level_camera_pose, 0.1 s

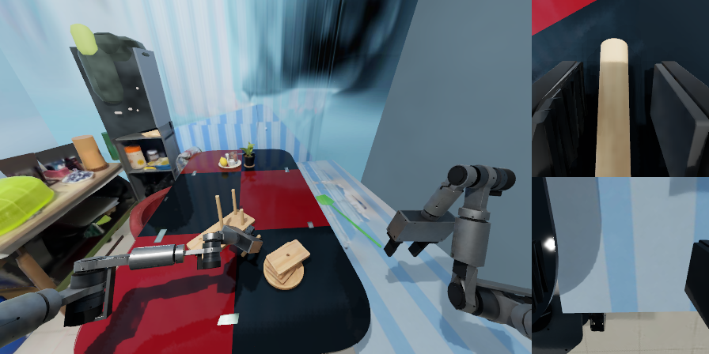R 439 491 380, -2 100 9, 100 2 1, 72. L -44 629 542, 39 71 59, 84 0 -55, 32. Base. Camera 652, 0 50 87, 100 -1 0
R610623345498600509600502501072 L489657386539571559584500445032 B500500500

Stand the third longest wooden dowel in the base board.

L489658386539571559584500446000
